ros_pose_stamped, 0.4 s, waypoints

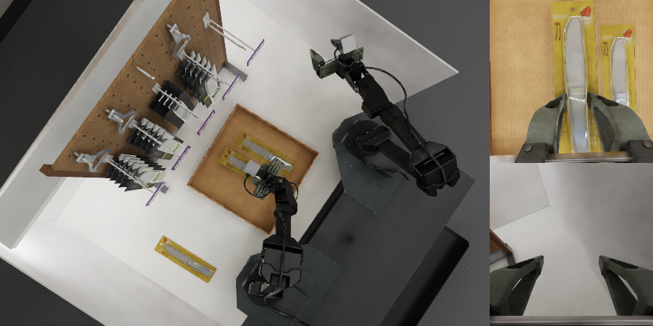R 288 -433 272, 75 -35 -56, -48 -87 -9, 68. L 225 3 67, 42 3 -91, 7 -100 0, 28. Camera 251 54 1436, 3 -4 -100, -82 -57 0
right_pose: {position: {x: 0.2877, y: -0.4334, z: 0.2723}, orientation: {x: 0.850, y: -0.239, z: 0.462, w: 0.077}}
right_gripper: {position: 0.0684}
left_pose: {position: {x: 0.2255, y: 0.0028, z: 0.0666}, orientation: {x: -0.976, y: -0.034, z: -0.213, w: 0.010}}
left_gripper: {position: 0.0284}

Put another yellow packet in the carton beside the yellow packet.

right_pose: {position: {x: 0.2877, y: -0.4333, z: 0.2722}, orientation: {x: 0.850, y: -0.239, z: 0.463, w: 0.076}}
right_gripper: {position: 0.0686}
left_pose: {position: {x: 0.2228, y: -0.0002, z: 0.0374}, orientation: {x: -0.976, y: -0.024, z: -0.215, w: 0.006}}
left_gripper: {position: 0.0000}
